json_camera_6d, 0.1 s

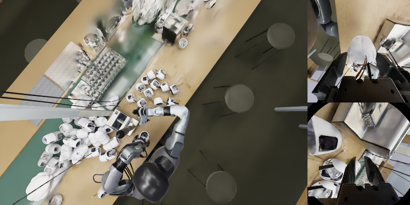R -135 68 888, -66 7 75, -75 5 -66, 19. L -69 234 813, 13 -11 99, -91 -41 7, 67. Camera 997, 0 -8 -100
{"right": {"position": [-0.135, 0.068, 0.888], "rotation": [0.085, 0.996, -0.025, -0.749, 0.047, -0.661], "gripper": 0.019}, "left": {"position": [-0.069, 0.234, 0.813], "rotation": [-0.392, 0.907, 0.153, -0.911, -0.406, 0.072], "gripper": 0.067}}

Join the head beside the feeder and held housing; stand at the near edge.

{"right": {"position": [-0.118, 0.069, 0.894], "rotation": [0.420, 0.896, 0.145, -0.774, 0.437, -0.458], "gripper": 0.060}, "left": {"position": [-0.069, 0.233, 0.813], "rotation": [-0.392, 0.907, 0.153, -0.911, -0.406, 0.072], "gripper": 0.027}}
